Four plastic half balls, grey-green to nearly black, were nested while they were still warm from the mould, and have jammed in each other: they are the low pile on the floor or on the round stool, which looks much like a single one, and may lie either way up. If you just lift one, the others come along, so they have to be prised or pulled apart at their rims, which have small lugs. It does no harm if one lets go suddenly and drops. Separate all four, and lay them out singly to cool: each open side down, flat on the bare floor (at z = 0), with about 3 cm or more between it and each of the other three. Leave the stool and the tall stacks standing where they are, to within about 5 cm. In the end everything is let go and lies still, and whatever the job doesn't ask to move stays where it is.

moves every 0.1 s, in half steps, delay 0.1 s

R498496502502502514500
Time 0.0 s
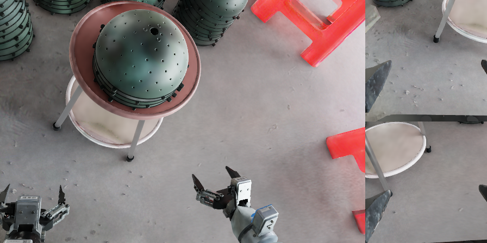C562 R591704301475557578596503529102e640629163 L487706286498559581600498504102e487630139

R497492506504502531500
R501490508501502534460
R503488510500502532460e521498511
R495476520499502534460e524502517
R491472523499500534460
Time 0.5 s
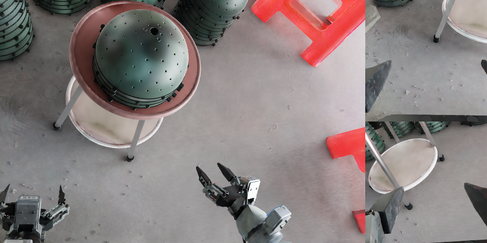C562 R589701302462548579592529527068e642629164 L487706286498559581600498504102e487630139

R488462529499500534460
R490462531497498534460
R486460532495496534466
R485458536496496532479
R481454538493496533493
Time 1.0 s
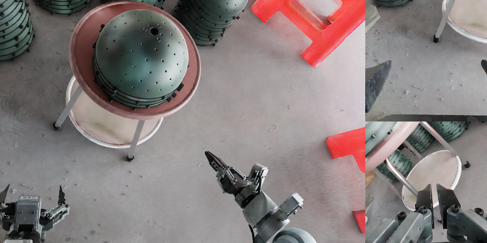C562 R584691309447535577577559526004e644633169 L487706286498559581600498504102e487630139

R481454538491496533500
R481456538492494531500
R479456538492492531500
R479458539490492533500
R479460539490492533500
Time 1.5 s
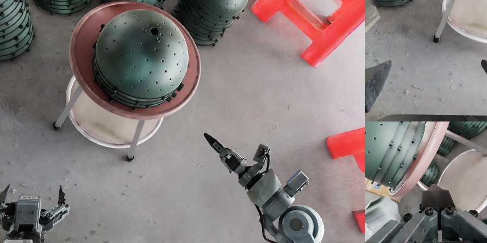C562 R578680317434523571553582523000e645640178 L487706286498559581600498504102e487630139

R479462538488492531500e538516562
R477466537486492530500e552508565
R474476531486488526500
R472480529484488528500
R480484530487490524500e532506563
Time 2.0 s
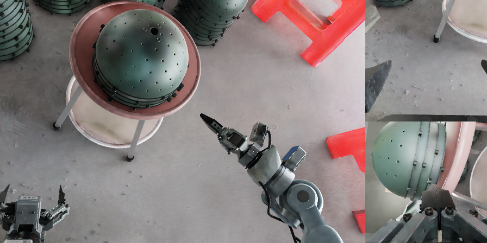C562 R572671325423511563525596514000e651644191 L487706286498559581600498504102e487630139

R485488524489492519500e544492560
R488496515490492515500
R489498509493494509500
R490500511493494509500e533486539
R490498511492494511500e544480548
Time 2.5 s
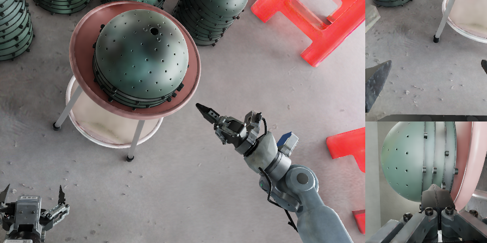C562 R568668329418504557509599506000e656645202 L487706286498559581600498504102e487630139

R490502511492492511500
R487502508490492511500
R493500509493496507500e527484538
R497500506e529480528
R498504500
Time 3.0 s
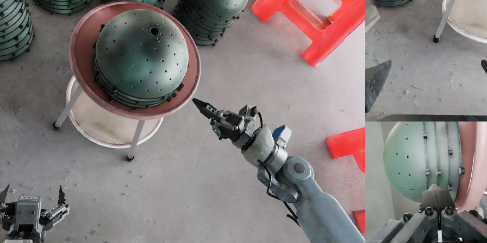C562 R566668332415500553500600500000e663642211 L487706286498559581600498504102e487630139

hold
hold
hold
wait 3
R488500511
R479498523
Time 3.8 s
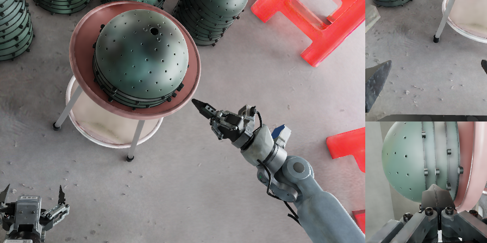C562 R566668332415500553500600500000e664642213 L487706286498559581600498504102e487630139

R472498529500502500500e505502541
R470498528e510496546
R472502516
R476502513
R480502513
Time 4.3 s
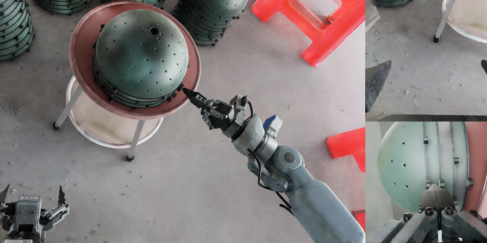C562 R560667338415500553500600500000e664642221 L487706286498559581600498504102e487630139

R482500512e508494527
R489500509e516486528
R494502501500500500514
R494502499500500500507
R496496497500500500516
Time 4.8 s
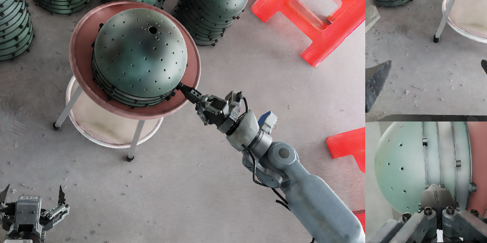C562 R557668340416500554500600500003e665642225 L487706286498559581600498504102e487630139

R498486500500500500513e517484512
R496482499502500500525e520480515
R496478497502498500525
R496482497502498502523
R496494497500500500508
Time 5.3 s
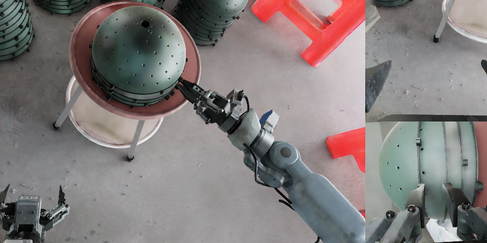C562 R557665340416500554500600500026e667639227 L487706286498559581600498504102e487630139

hold
hold
hold
hold
R498502498500500500496
R498506498
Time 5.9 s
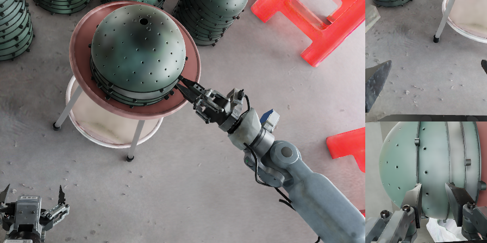C562 R557665340416500554500600500030e667639227 L487706286498559581600498504102e487630139

R500506500500500500493
R500506500500500500494
R500506500500500500492
R500506500500500502495e506492513
R502506502500500500493e508490513
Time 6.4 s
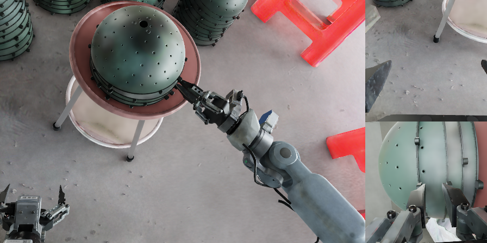C562 R556665340416500554500600500020e667639227 L487706286498559581600498504102e487630139

R502508502500500498495
R501506504500500500493
R502508502500500500495
R515498494
R526492485
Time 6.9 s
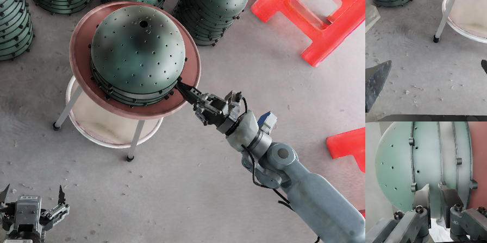C562 R557667339416500554499600500012e670637228 L487706286498559581600498504102e487630139

R524496487
R512472483497500494506e535458497
R509446479492502487506e551434495
R502454482495500489500
R496480487
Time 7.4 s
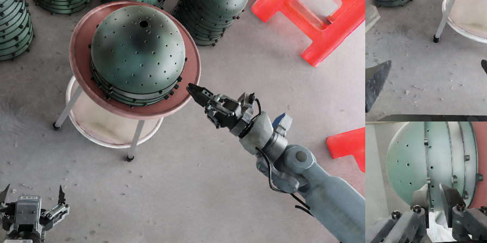C562 R561660336417506555505600496016e676629226 L487706286498559581600498504102e487630139

hold
R502504500
R504504501
R502502500
hold
hold
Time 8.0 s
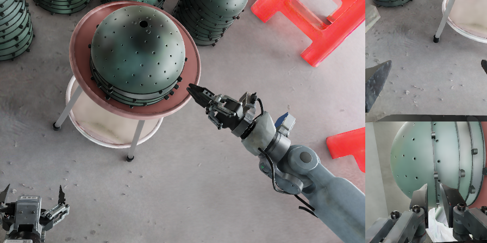C562 R561659335416507554506600496017e677628226 L487706286498559581600498504102e487630139

hold
R494504513
R487508524
R481502524
R480498515
R478498511
R478500513
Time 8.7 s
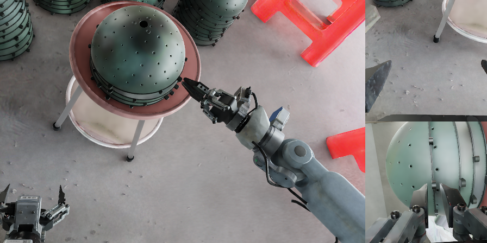C562 R558661339417508555506600496017e674632229 L487706286498559581600498504102e487630139

R487498508502498502493
R495494505502498502493
R498494502500500500485
R498494502500500500489
R498490500
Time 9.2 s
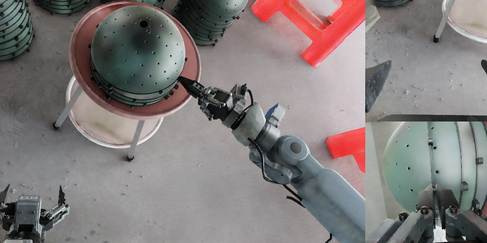C562 R556661340416508554506600496006e672634230 L487706286498559581600498504102e487630139

R498488500
R498458500
R498430500
R496412499
R494414497
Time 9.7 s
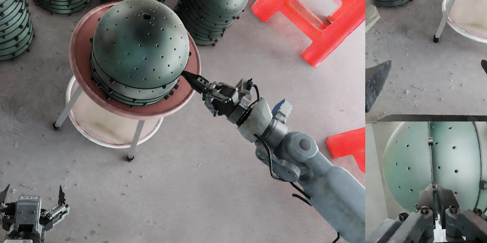C562 R556653341417508555506600495006e674631230 L487706286498559581600498504102e487630139

R496416497e510486501
R496414499e508488501
R498444500
R498474498
R498492500
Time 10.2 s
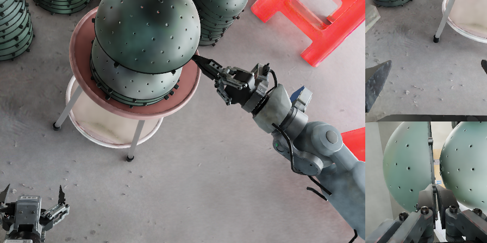C562 R556638340416508554506600495006e677627231 L487706286498559581600498504102e487630139

R498494500
R498494500
R498494500
R498494500
R500496500
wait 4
R514496504503514504496
R527494506505530507496
R542502502503534506496
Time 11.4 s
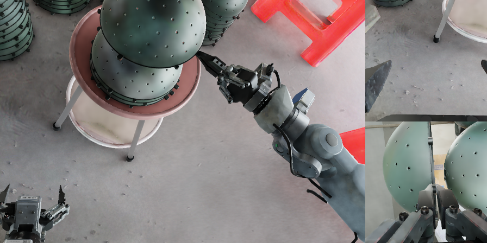C562 R558636342421505561504600498006e677627229 L487706286498559581600498504102e487630139

R554502501503532506496
R563508509503528504496
R565516511502524502496
R567522513500524502496e490508454
R567524515500522502496e486514456
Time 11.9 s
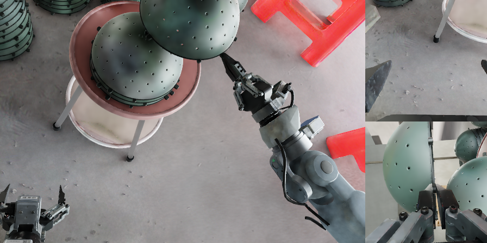C562 R573637345439499579500600501006e676628217 L487706286498559581600498504102e487630139

R564530517500522500496
R566536521500522500496
R560542518498520500496
R560546518498518498496
R556548518498518500496
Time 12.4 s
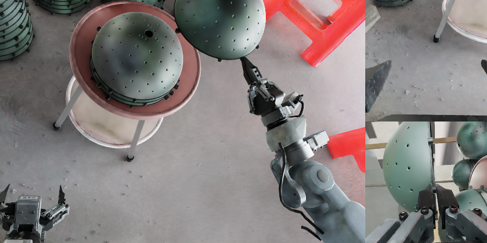C562 R589644350456498590499600502006e672631209 L487706286498559581600498504102e487630139

R556552520498518500496
R548556519496516497496
R546560520496516497496
R540560519496516499496e465536491
R538562519496516499496e461538493
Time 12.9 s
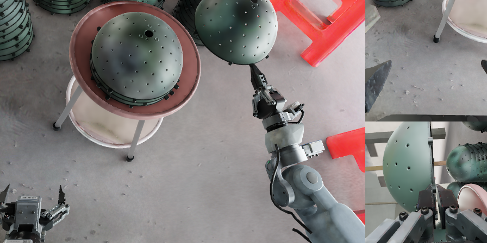C562 R601656354469500595500600500006e668636207 L487706286498559581600498504102e487630139

R534566521496516499496
R532566520496516497496
R526568518494514499496
R524568517494512499496
R518570519496512499496
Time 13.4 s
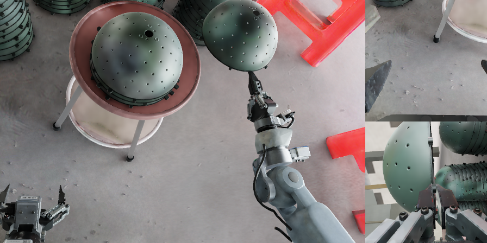C562 R608671359482503598500600497006e659644207 L487706286498559581600498504102e487630139

R514572516496514499496e453538508
R510574515494512499496
R508574513492512499496
R506572513492512497496
R500574512494512499496
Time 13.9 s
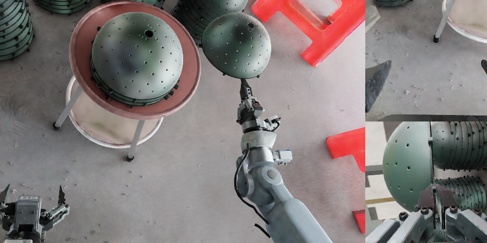C562 R612688363493508599500600492006e650652210 L487706286498559581600498504102e487630139

R498574512494512499496e448532515
R499576510492510499496
R497574510492510501496
R495572509492510499496
R487574506490510501496
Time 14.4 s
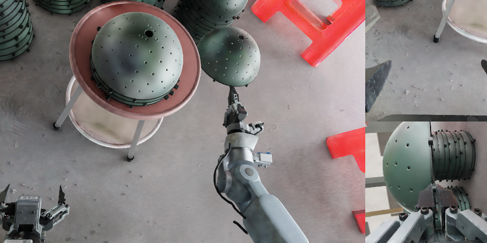C562 R612706365503514599499599486006e638658214 L487706286498559581600498504102e487630139

R487574504490512501496
R484572502490512501496
R480572501490510501496
R478570499488510500496
R478570495488512500496
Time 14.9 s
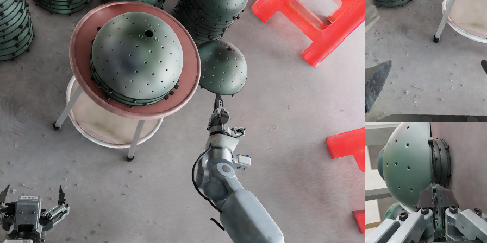C562 R608723366513522597496597478006e626663219 L487706286498559581600498504102e487630139

R473570488486512502496
R470568484483512504496
R481564489484508502496e480504526
R490560499486502502496e496500532
R497554504490498501496
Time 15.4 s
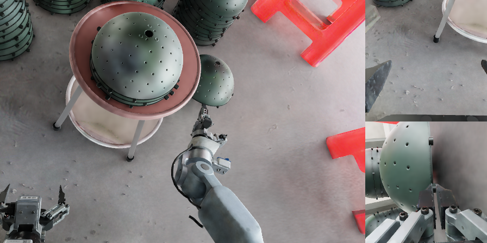C562 R603739364521534592491594467005e617665225 L487706286498559581600498504102e487630139

R503554496490498501496
R501550492490500501495
R499540494490500503495
R497534496492500503494e506498519
R499530496494500501494e510498517
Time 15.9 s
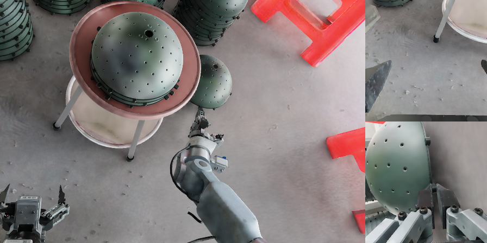C562 R603748364520540589490592461007e615665230 L487706286498559581600498504102e487630139

R501524496
R501524494494498499494
R501524494494498501494
R501524496
R501520494496500499514
